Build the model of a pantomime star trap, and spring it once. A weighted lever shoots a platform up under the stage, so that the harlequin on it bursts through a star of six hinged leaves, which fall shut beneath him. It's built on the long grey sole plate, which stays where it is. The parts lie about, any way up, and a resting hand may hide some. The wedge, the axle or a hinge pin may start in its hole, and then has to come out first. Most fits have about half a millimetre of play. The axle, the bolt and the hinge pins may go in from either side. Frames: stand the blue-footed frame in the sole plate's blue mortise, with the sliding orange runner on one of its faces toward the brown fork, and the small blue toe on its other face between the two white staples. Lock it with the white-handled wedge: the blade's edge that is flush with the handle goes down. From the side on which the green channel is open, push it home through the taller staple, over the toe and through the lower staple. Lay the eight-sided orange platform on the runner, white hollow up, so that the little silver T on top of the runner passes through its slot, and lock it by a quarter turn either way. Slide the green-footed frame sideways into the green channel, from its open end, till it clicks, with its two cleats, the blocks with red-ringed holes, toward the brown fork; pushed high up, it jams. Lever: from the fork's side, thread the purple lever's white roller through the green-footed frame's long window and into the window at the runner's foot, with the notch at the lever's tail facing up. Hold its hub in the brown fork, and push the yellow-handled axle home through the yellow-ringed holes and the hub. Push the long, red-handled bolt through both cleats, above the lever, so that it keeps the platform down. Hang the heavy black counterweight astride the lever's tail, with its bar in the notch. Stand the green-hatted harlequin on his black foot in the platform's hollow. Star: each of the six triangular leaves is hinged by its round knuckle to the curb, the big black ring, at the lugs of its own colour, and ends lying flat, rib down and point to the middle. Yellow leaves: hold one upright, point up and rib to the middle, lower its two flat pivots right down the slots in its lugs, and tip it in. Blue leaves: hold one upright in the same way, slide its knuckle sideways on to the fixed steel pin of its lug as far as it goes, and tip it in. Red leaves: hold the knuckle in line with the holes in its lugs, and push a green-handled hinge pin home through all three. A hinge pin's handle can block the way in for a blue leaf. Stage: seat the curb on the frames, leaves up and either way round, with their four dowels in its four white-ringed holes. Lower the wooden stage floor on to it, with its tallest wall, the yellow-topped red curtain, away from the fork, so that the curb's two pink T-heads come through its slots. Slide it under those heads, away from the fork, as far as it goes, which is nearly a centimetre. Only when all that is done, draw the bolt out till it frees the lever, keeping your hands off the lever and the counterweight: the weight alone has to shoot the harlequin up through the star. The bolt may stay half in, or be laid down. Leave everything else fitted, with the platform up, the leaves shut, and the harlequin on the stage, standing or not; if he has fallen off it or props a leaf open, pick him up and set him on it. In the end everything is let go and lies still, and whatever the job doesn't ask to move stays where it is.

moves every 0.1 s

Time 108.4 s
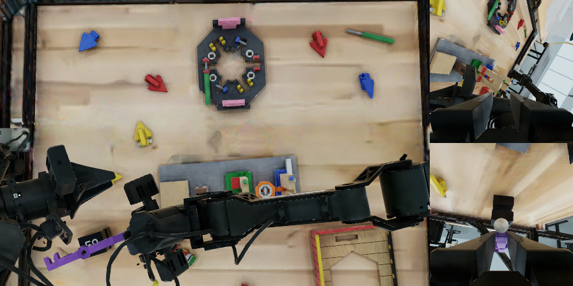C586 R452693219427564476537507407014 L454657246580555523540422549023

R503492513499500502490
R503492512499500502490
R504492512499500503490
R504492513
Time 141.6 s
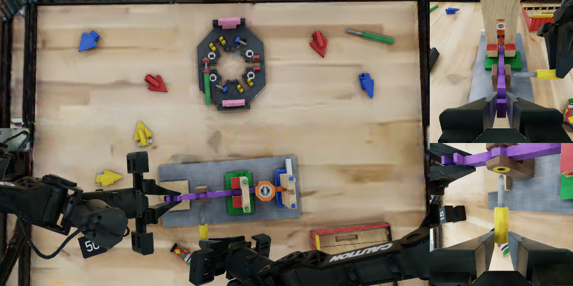C586 R486701213432570521572569505016 L477698235582557506507501400010

R501500503
R500500503
R500499503
R500500503
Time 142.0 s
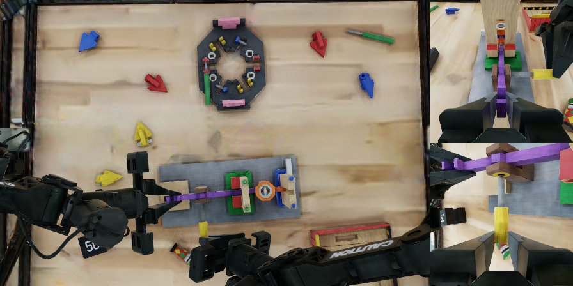C586 R486701215432570521572569505016 L477698235582557506507501400010

R500500503
R500500503
R500500503
R500500503
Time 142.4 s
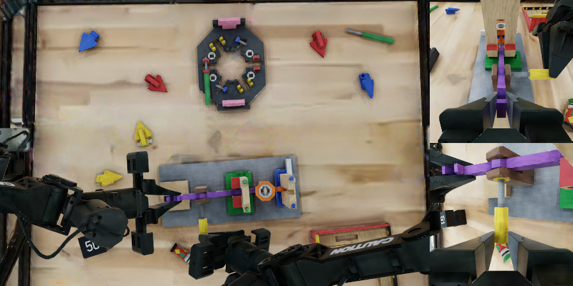C586 R486701216432570521572569505016 L477698235582557506507501400010

R500500503
R500500504
R500500505
R500499505
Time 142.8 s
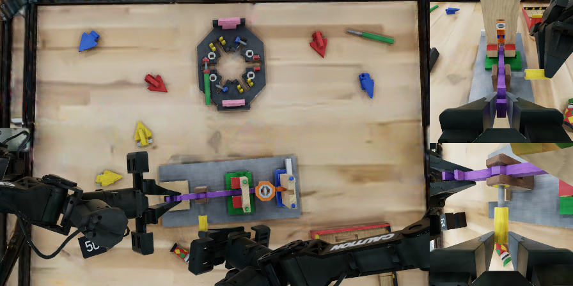C586 R486701218432570521572569504016 L477698235582557506507501400010

R500500504501500500490
R499500504
R500500504
R500500503
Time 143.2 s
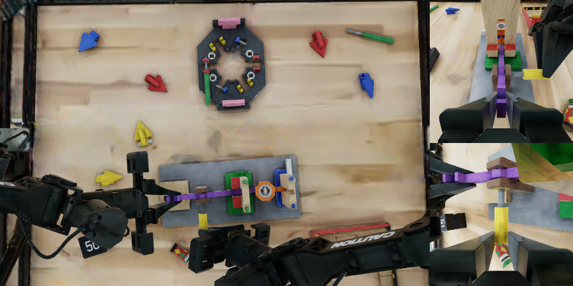C586 R486701219432570520572569505016 L477698235582557506507501400010

R500500504
R500500506
R500501505
R500500500
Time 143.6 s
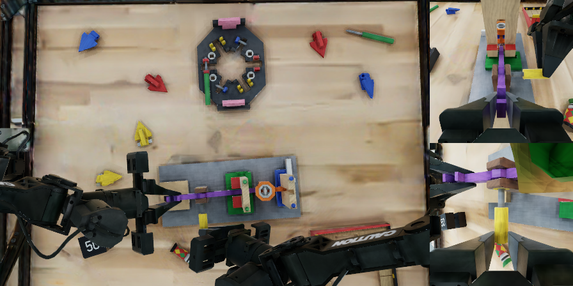C586 R486701219432570519572569505016 L477698235582557506507501400010

R500500500500500500490
hold
hold
hold
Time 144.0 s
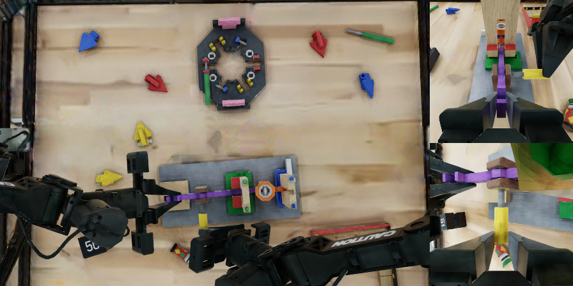C586 R486701219432570519572569505016 L477698235582557506507501400010

R500500500 L501500500
R501500498
R501500498
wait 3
R500501500
R500501501499499500490
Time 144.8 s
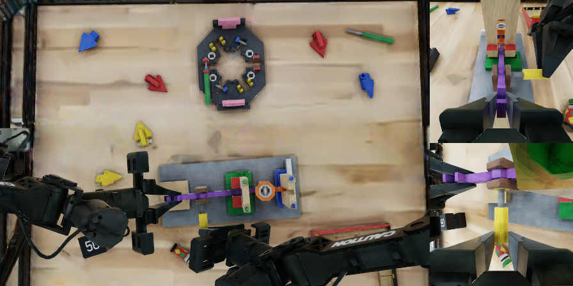C586 R486701219432570520572569505016 L477698235582557506507501400010

R500500502
R500501503501500500490
R500501504
R500500503
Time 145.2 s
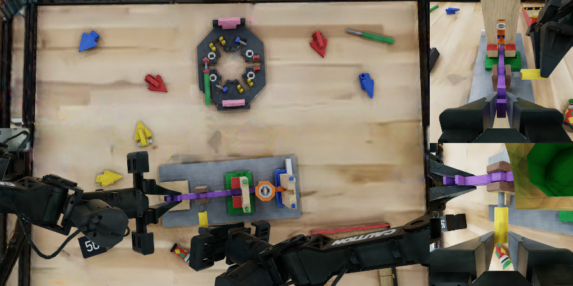C586 R486701220431570520572569506016 L477698235582557506507501400010

R500500503
R500500504
R500500505
R499500504
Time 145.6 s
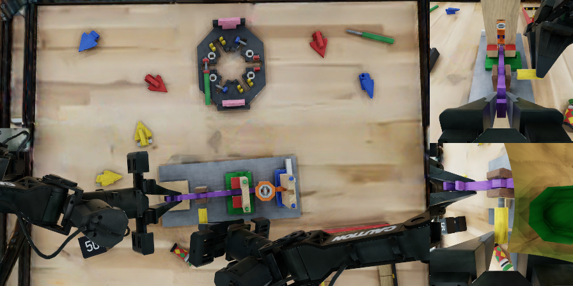C586 R486701221431570520572569505016 L477698236582557506507501400010

R500500504
R500500504
R500501504
R500500505
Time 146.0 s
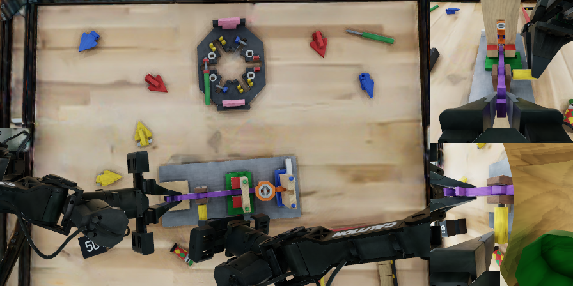C586 R486701223431570520572569505016 L477698236582557506507501400010

R500500504
R500500504
R500500504
R500501505
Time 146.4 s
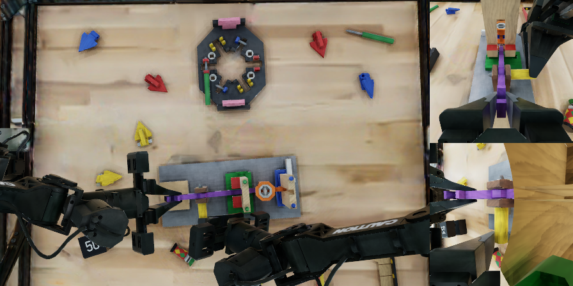C586 R486701224431570519572569506016 L477698236582557506507501400010

R500500504
R500500503
R500500500
R500500500
